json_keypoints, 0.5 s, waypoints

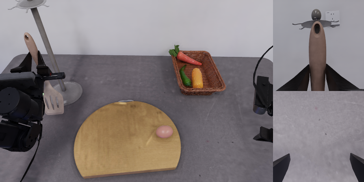R 292 -390 173, 20 14 -97, 92 -36 14, 88. L 437 252 289, 91 16 39, 18 -98 -1, 23. Camera -35 -59 622, 71 2 -71, 3 -100 0
{"right": {"points": [268.4, -407.0, 289.2, 242.4, -370.8, 165.5, 341.8, -410.0, 180.1]}, "left": {"points": [328.5, 232.7, 242.3, 441.1, 231.0, 288.8, 433.6, 272.8, 289.2]}}

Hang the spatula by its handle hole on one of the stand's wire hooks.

{"right": {"points": [268.7, -407.1, 289.4, 242.6, -370.9, 165.6, 342.1, -409.9, 180.2]}, "left": {"points": [340.0, 236.9, 242.3, 448.8, 247.7, 292.8, 445.1, 267.3, 292.7]}}
